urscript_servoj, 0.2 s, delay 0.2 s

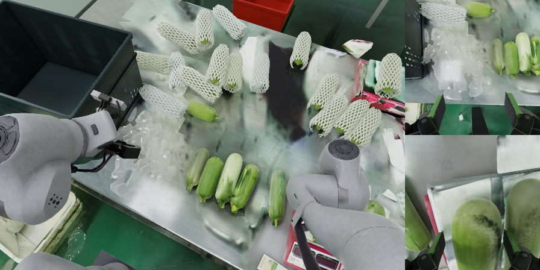R joints 9 12 -8 -127 -19 136 17, 540 -288 138, -1 -25 -97, 0 -97 25, 87. L joints 5 -62 7 -159 0 125 9, 351 319 408, 48 -2 -88, 3 -100 4, 88. Camera 160 -5 1032, 43 20 -88, 42 -91 0
servoj([0.1614, 0.2130, -0.1314, -2.2233, -0.3294, 2.3799, 0.2929]) # right
rq_move(2) # right
servoj([0.0955, -1.0753, 0.1204, -2.7767, -0.0007, 2.1840, 0.1510]) # left
rq_move(0) # left

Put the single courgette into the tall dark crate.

servoj([0.1602, 0.1942, -0.1368, -2.2539, -0.3278, 2.4060, 0.2695]) # right
rq_move(163) # right
